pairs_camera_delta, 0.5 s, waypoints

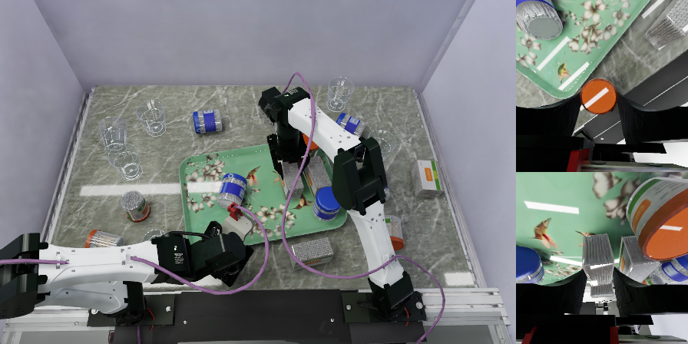R 92 0 1049, 5 52 85, 98 -19 5, 48. L -75 212 908, 37 -2 93, 79 53 -31, 67. Camera 962, 2 -51 -86

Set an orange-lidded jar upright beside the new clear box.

R: position x=+1 y=+1 z=-1 rotation rx=-0.3 ry=+0.0 rz=-0.4 grip=-36 | L: position x=+1 y=+0 z=+0 rotation rx=+0.1 ry=-0.2 rz=-0.1 grip=-41
